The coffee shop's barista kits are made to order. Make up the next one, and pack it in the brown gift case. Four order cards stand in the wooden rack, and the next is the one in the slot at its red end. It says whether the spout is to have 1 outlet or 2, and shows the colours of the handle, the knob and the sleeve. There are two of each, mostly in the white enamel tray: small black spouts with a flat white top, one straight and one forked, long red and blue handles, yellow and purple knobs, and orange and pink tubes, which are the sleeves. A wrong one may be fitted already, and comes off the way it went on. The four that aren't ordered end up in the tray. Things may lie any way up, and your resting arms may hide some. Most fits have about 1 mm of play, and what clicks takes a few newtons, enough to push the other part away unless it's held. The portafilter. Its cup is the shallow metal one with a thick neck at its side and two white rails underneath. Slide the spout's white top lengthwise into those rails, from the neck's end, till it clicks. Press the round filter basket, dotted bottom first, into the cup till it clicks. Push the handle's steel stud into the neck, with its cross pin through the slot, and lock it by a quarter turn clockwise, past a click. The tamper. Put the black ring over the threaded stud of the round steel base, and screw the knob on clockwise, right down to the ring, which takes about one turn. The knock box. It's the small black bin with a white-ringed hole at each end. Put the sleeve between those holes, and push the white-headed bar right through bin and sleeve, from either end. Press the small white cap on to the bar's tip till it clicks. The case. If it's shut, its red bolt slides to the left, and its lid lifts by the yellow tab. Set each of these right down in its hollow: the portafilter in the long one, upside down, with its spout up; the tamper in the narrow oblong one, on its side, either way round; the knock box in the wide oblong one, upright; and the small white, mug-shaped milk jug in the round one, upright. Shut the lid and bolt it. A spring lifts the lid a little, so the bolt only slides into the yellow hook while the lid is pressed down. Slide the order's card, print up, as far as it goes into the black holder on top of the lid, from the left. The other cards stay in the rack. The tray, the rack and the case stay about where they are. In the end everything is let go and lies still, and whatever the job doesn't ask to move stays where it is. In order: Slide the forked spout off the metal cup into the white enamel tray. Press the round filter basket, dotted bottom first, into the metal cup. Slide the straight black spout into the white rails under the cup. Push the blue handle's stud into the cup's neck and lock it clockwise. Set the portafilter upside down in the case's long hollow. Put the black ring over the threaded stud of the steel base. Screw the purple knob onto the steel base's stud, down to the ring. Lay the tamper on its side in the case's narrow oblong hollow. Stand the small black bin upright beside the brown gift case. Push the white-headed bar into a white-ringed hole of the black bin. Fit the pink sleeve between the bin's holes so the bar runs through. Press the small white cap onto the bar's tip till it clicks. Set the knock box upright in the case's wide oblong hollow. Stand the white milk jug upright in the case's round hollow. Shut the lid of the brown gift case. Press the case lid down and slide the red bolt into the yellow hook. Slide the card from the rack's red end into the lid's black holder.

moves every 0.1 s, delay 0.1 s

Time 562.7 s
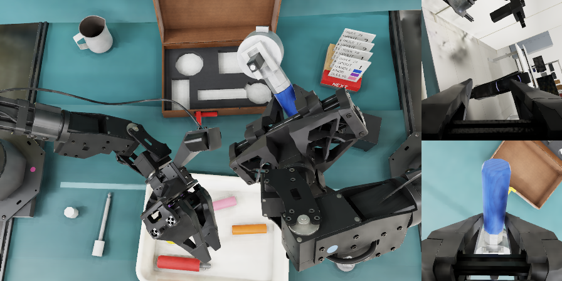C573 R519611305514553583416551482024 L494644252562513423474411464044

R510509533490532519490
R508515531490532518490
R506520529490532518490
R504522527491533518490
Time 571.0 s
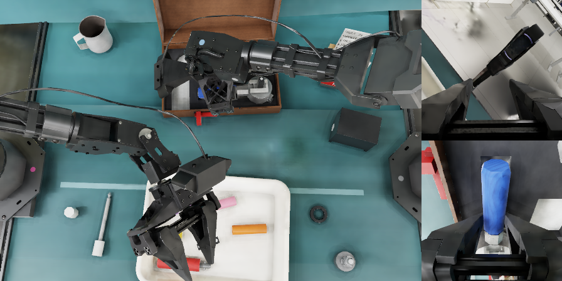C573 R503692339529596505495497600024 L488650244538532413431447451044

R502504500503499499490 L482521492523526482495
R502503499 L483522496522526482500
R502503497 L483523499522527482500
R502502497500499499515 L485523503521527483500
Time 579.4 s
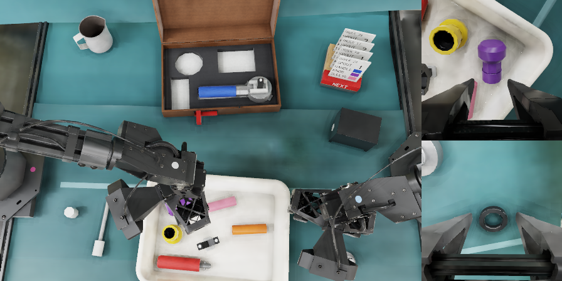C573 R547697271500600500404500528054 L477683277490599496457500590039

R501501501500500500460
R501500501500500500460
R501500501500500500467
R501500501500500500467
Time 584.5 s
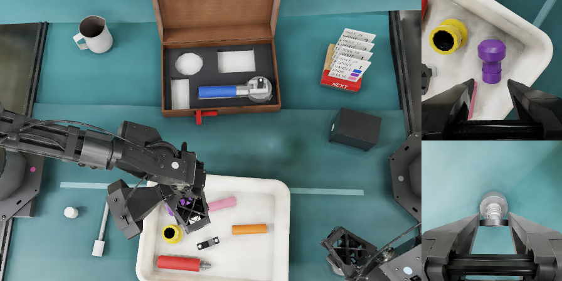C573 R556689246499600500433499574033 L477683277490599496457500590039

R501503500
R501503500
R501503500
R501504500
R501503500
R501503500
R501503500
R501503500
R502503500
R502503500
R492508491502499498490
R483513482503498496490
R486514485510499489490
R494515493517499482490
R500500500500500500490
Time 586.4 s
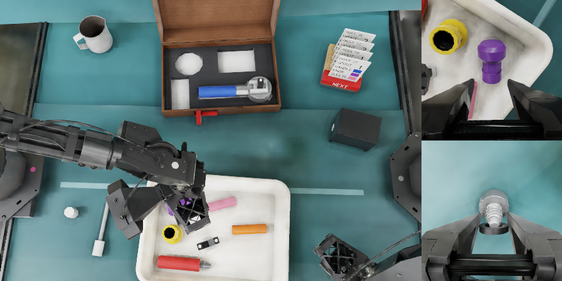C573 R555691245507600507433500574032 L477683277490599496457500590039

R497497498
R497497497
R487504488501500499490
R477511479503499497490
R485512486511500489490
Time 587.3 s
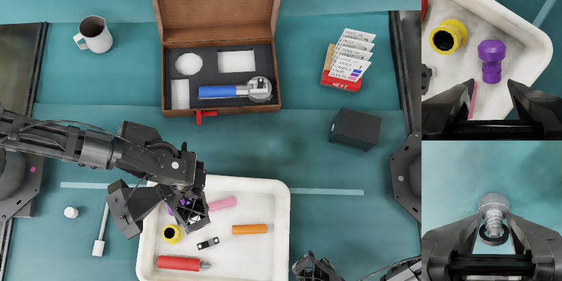C573 R551693241533589530433500574030 L477683277490599496457500590039

R509508508524501475490
R510508508525501475490
R510507509525500475490
R511493510522500478490
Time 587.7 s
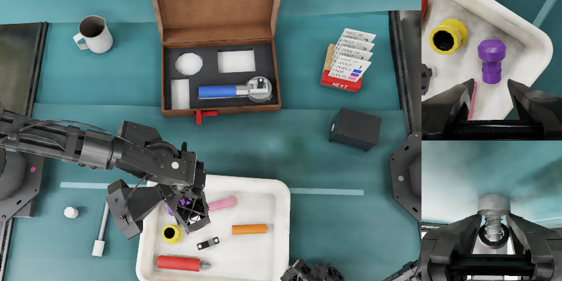C573 R553693243558563552434500575029 L477683277490599496457500590039

R513480511520500481490
R500500500500500500490
R500500500500500500490
R499503502
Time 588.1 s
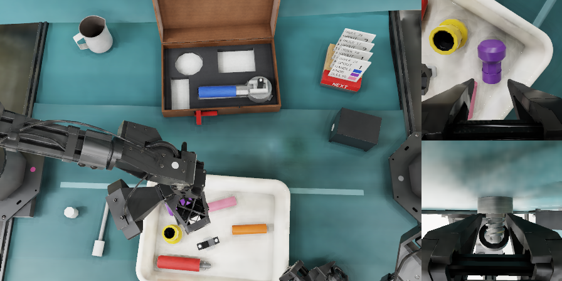C573 R554692244562556555434499575029 L477683277490599496457500590039

R499502501
R500502501
R500502501
R501503502
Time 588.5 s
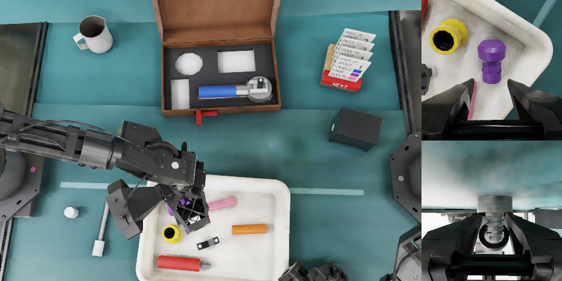C573 R554692243563555555434499575029 L477683277490599496457500590039

R500499501500500501490
R498494500499500502490
R497483499498500503490
R497473497498500504490
R500450508496502506490
R505432520494504508490
R504444526488507516490
R502466527484508522490
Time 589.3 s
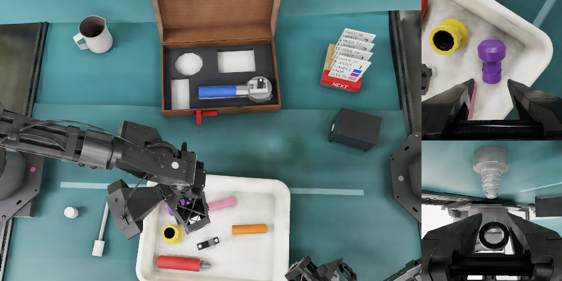C573 R555676248559564549437499578029 L477683277490599496457500590039

R498491523481508528490
R496504521480508530490
R496516519480508531490
R495524518480509531490
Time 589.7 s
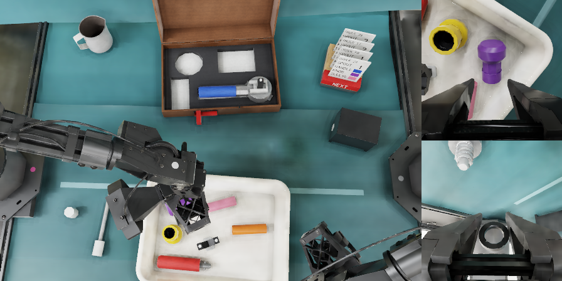C573 R554678255536590526445498584029 L477683277490599496457500590039

R491529514480509532490
R488531511481508533490
R477530500483506531490
R468528489484504529490
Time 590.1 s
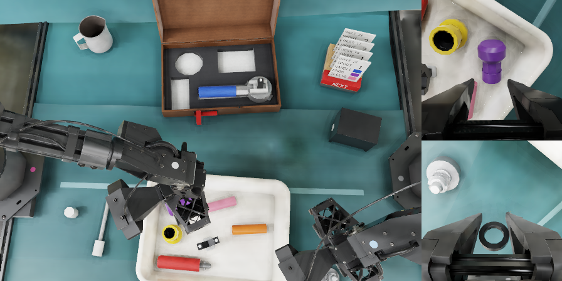C573 R550690258501600502454498589029 L477683277490599496457500590039

R473522488488502521490
R483518492493501512490
R490512497496501506490
R494509499498501504490
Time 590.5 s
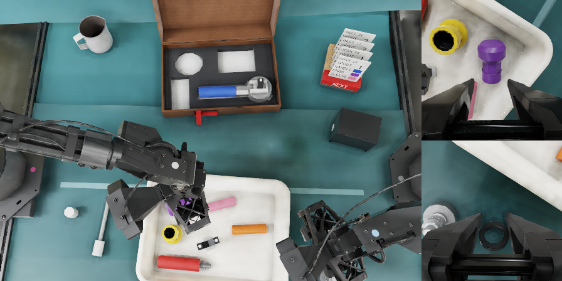C573 R542696254481598491455499589029 L477683277490599496457500590039

R496505500499500503490
R497502501499500503490
R499502501
R500502501
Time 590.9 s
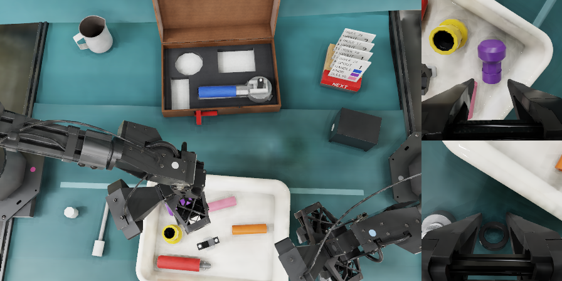C573 R540697254478597490455499589029 L477683277490599496457500590039

R501502502
R502502503
R502502503
R502502503
R502502503
R502502503
R502502503
R502502503
R502502503
R502502502
R502502503
R502502503501500499516
R502502503501500499516
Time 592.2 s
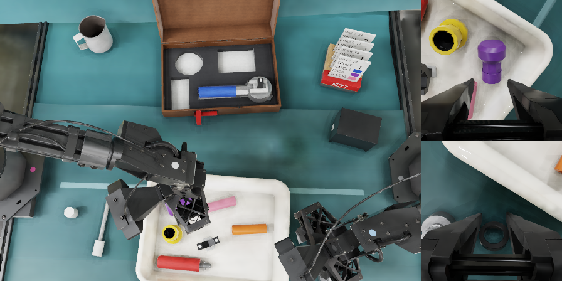C573 R540697254477597490455499589030 L477683277490599496457500590039

R502502502500500500513
R502502500
R495479495497500506500
R487456491494500512500
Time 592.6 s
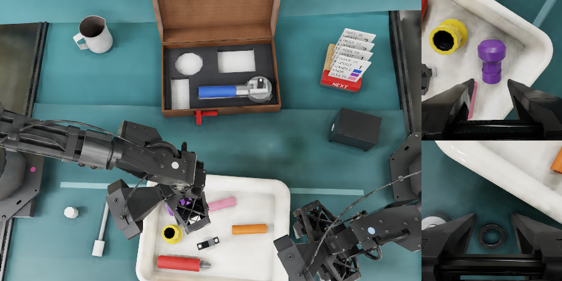C573 R539696254476597490456499590043 L477683277490599496457500590039

R488462492499499503512
R490479493504499492512
R515491505511500479506
R539495517515500471500
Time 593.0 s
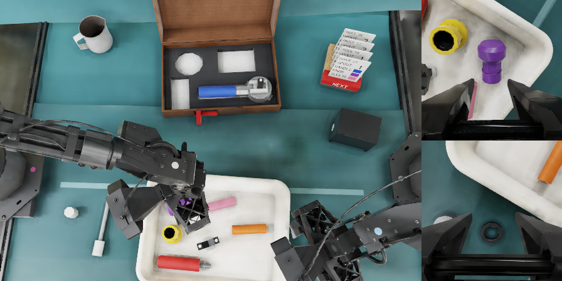C573 R538687254483598493456499590054 L477683277490599496457500590039

R532496514510500480500
R513496505504500491500
R501497499
R498497498
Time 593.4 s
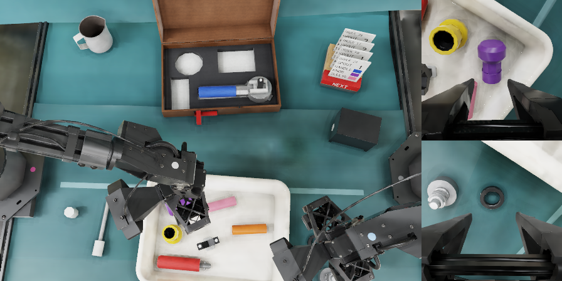C573 R547687258502600502456499590054 L477683277490599496457500590039

R498498498
R497498498
R498498498
R499499499
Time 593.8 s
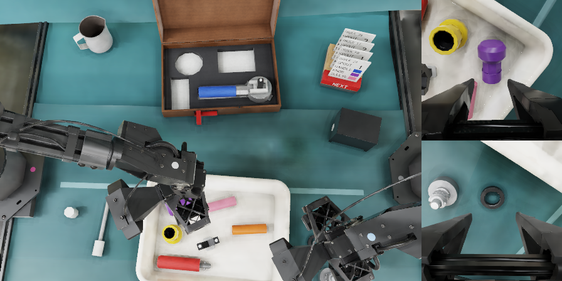C573 R546686257502600502456499590054 L477683277490599496457500590039

hold
hold
R505511502502499497500
R510523504504499493500
R506528501502499496500
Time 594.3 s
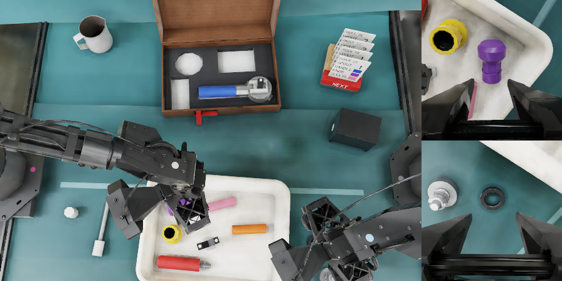C573 R547689258505600503456499590054 L477683277490599496457500590039

R500527499500499500500
R497520498499499503500
R497515498498499503500
R499509499
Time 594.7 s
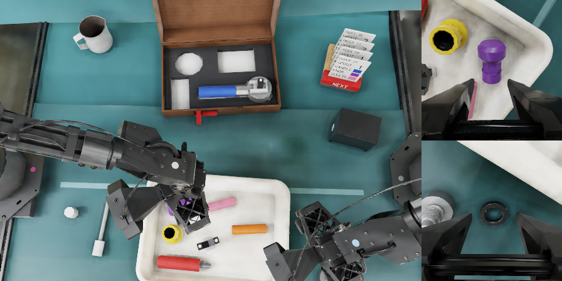C573 R545696256501600502456499590054 L477683277490599496457500590039

R501506500499500501500
R503505502
R504504503
R505503503
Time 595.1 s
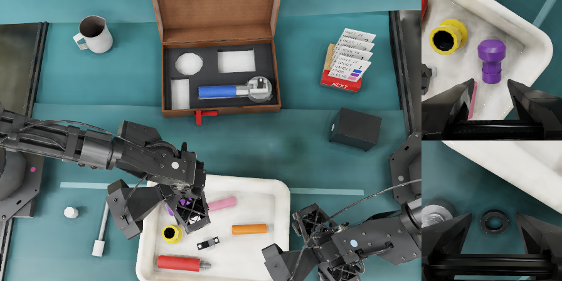C573 R544696255499600500455500590054 L477683277490599496457500590039

R506503504
R506503504501500499460
R503502503501500500460
R501501501500500500460
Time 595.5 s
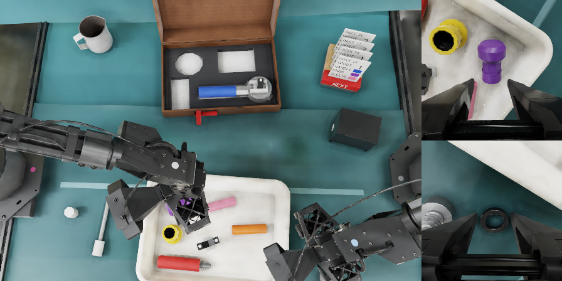C573 R545697256500600501455499589034 L477683277490599496457500590039

R501501501500500500467
R501501501500500500467
R501501501500500500467
R501501501
hold
hold
R501501501
R501501501
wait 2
R492485497498500505490
R484470492496500509490
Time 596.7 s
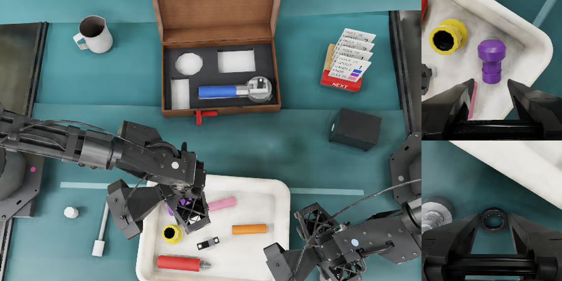C573 R545697256500600500455499589034 L477683277490599496457500590039

R487455485496497509490
R492447478497494507490
R513460464501484500490
R530476453504477494490
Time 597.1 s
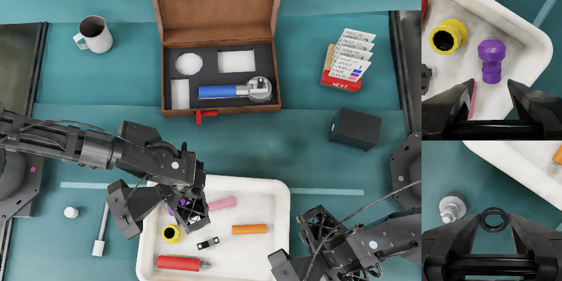C573 R544683250495600498449499586034 L477683277490599496457500590039

R527495464505479493490
R516507481504485495490
R501511493501494499490
R494511494499497502490
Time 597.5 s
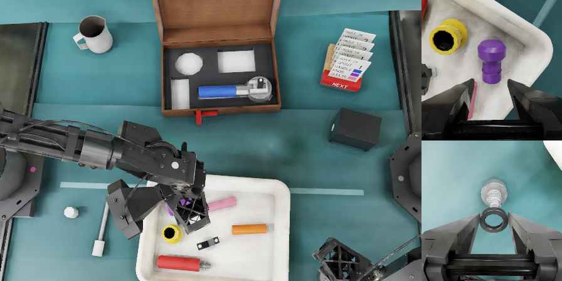C573 R551684241502600502433499574034 L477683277490599496457500590039

R493506493497499503490
R495504495498499503490
R497501497
R499501498
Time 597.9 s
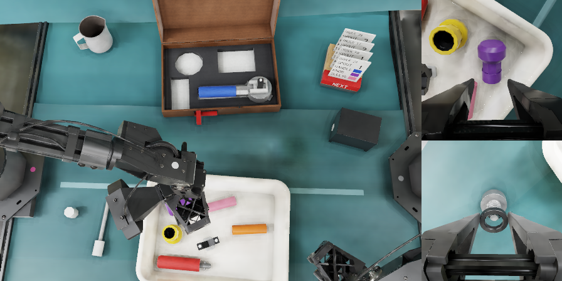C573 R549686240498600499432499574034 L477683277490599496457500590039

hold
hold
hold
hold
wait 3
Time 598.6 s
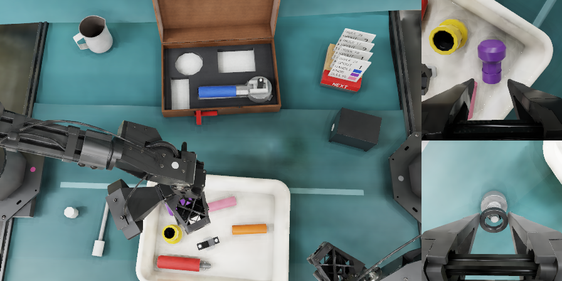C573 R549686240498600500432499573034 L477683277490599496457500590039

hold
R499501501
R499503502500500499490
R500504502
R500505501
R500505501
R500505501
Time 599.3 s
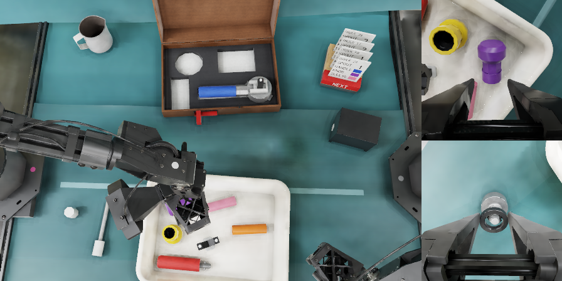C573 R549688239498600500432499573034 L477683277490599496457500590039

R500505502
R500506502
R500504501
R499503501499501500490
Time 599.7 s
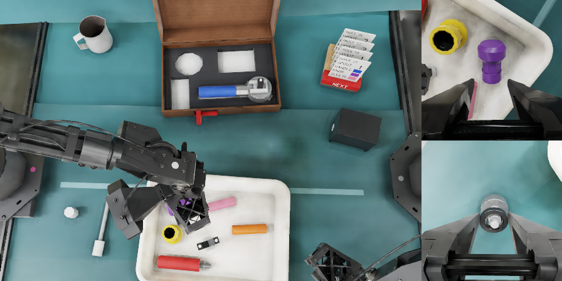C573 R549689239498600500432499573034 L477683277490599496457500590039

hold
hold
hold
R500501502
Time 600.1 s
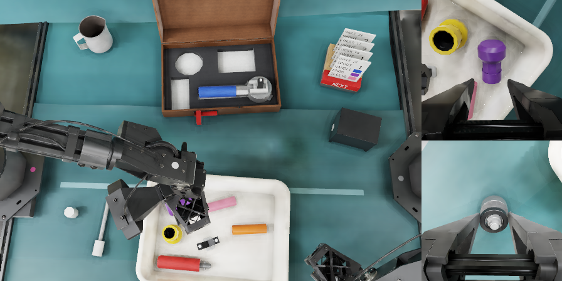C573 R549689239498600499432499573034 L477683277490599496457500590039

hold
hold
hold
hold
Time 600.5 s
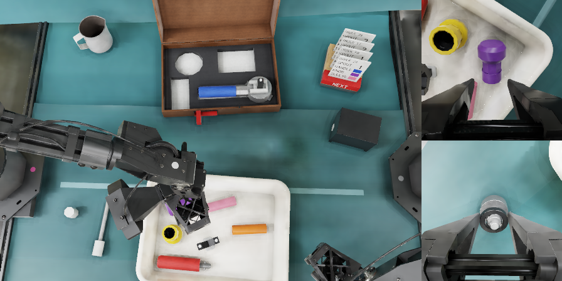C573 R549689239498600499432500573034 L477683277490599496457500590039

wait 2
R502504501501500499490
R503508503502500498490
R502509502
R501509500
R499505498499500501490
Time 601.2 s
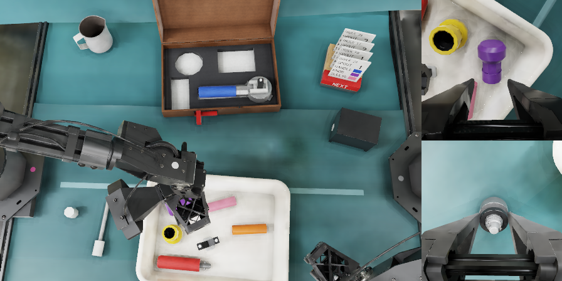C573 R550692240500600500432500573034 L477683277490599496457500590039

R498502498
R498501498
hold
R499500499499500501514
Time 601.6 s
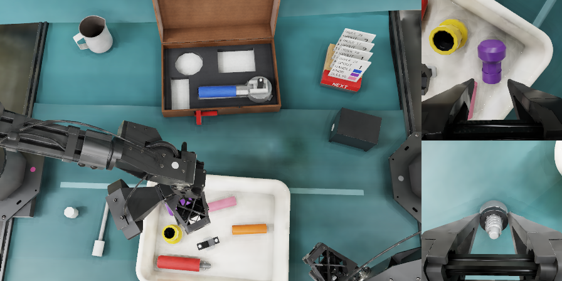C573 R549693240500600500432500573034 L477683277490599496457500590039

R499499499499500501514
R499499500499500501512
R500499500
R494485496497500504500
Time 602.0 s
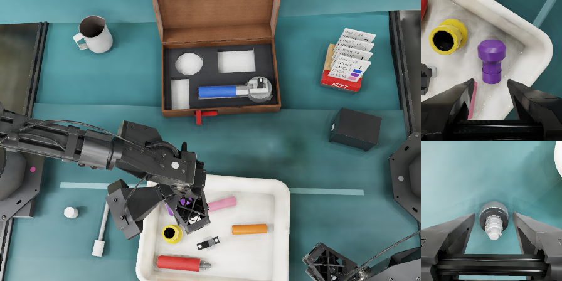C573 R549693239499600499432500574047 L477683277490599496457500590039

R489472491495500507500
R490462492495500506500
R493458494497500504500
R501469501501500499500
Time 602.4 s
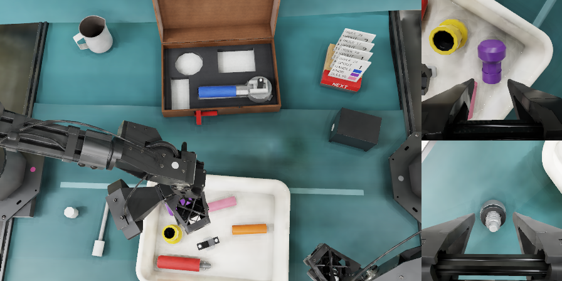C573 R548685238495600496432500573047 L477683277490599496457500590039

R507481506504500496500
R505490505503500497500
R500492500
R497492498
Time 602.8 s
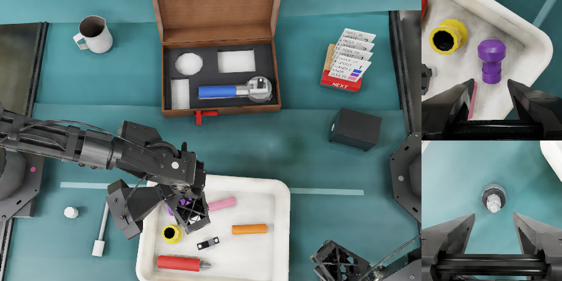C573 R551682241501600500432500573047 L477683277490599496457500590039

R496492497
R496492496
R495493497
R497495497
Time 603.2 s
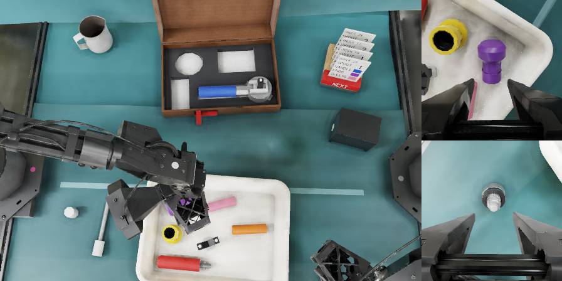C573 R550680240500600500432500573047 L477683277490599496457500590039

R498497498
R499498499
hold
hold
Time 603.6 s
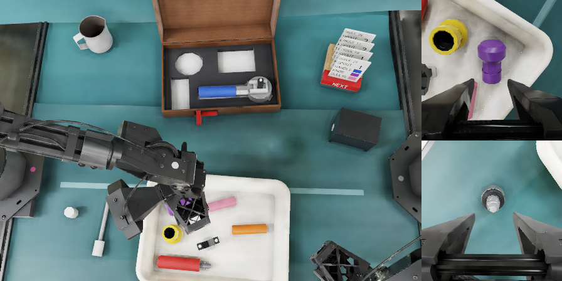C573 R549680240499600499432500573047 L477683277490599496457500590039

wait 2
L495512503500499504500
L489524505500499507500
L490529502499500506500
L493528499498502503500
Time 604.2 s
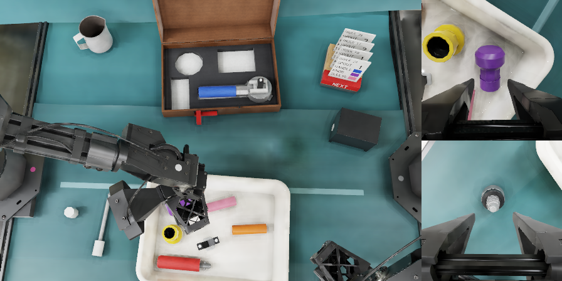C573 R549680240499600499432500573047 L475689278485599496457497590039

L499521498498501499500
L502516499498500498500
L502510500499500498500
L502506501499500498500
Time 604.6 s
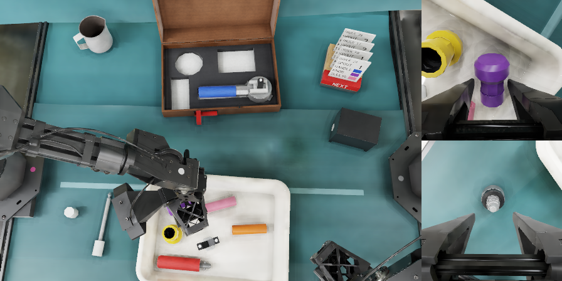C573 R549680240499600499432500573047 L476695277487599494458500591039

L500503501
L499502501
L499502502
L499501502
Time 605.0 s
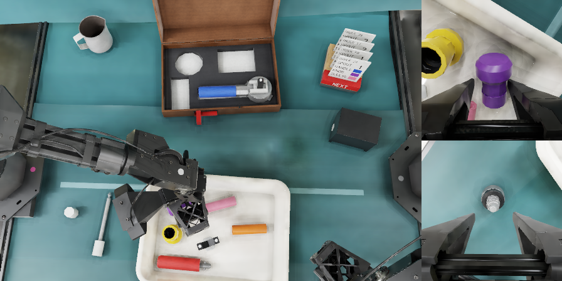C573 R549680240499600499432500573047 L476695276488599493458501591039

L499501502500499501462
L499501501500499501461
L499501500500499500474
L499501500500500500474
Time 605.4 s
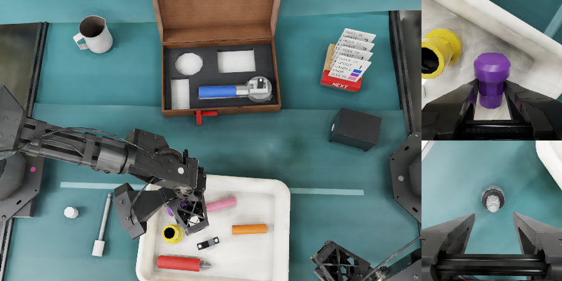C573 R549680240499600499432500573047 L476695277488599493458501591027

L500501500500500500474
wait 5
R490493498499501503509 L507486502499499496490
R480486496499502506509 L515471504499497492490
R463478508506502513506 L511468510497490496490
R452473522512502518500 L506469515495484501490
R447468530516503522500 L508475512491474502490
